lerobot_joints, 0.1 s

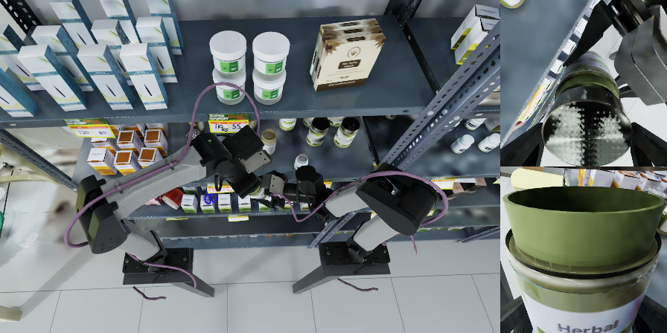R joints 44 90 15 54 -27 -24, 198 -11 95, 28 90 -33, 95 -21 24, 66. L joints -57 87 78 -61 1 0, 184 26 188, 16 -29 -94, -84 -55 2, 63. Camera -158 25 905, 48 -2 -88, -4 -100 0
{"right_j1.pos": 44.2, "right_j2.pos": 90.4, "right_j3.pos": 15.2, "right_j4.pos": 53.9, "right_j5.pos": -27.4, "right_j6.pos": -24.5, "right_grip.pos": 73, "left_j1.pos": -56.5, "left_j2.pos": 87.1, "left_j3.pos": 77.7, "left_j4.pos": -61.2, "left_j5.pos": 1.3, "left_j6.pos": 0.0, "left_grip.pos": 70}

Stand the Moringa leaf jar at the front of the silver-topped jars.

{"right_j1.pos": 44.2, "right_j2.pos": 90.4, "right_j3.pos": 15.2, "right_j4.pos": 53.9, "right_j5.pos": -27.4, "right_j6.pos": -24.5, "right_grip.pos": 56, "left_j1.pos": -56.5, "left_j2.pos": 87.2, "left_j3.pos": 77.8, "left_j4.pos": -60.7, "left_j5.pos": 1.4, "left_j6.pos": 0.0, "left_grip.pos": 55}
